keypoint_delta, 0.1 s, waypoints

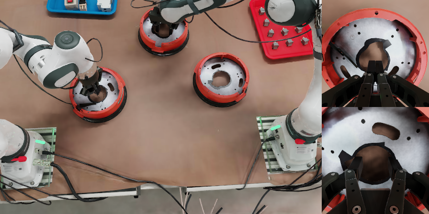R 13 1059 759, 0 100 0, 96 0 -29, 49. L -267 1023 446, 0 100 0, 44 -1 90, 0. Camera 1085, 0 94 34, 100 0 0

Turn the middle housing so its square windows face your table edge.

R500502501480500505521501493 L500528497496500496500500504
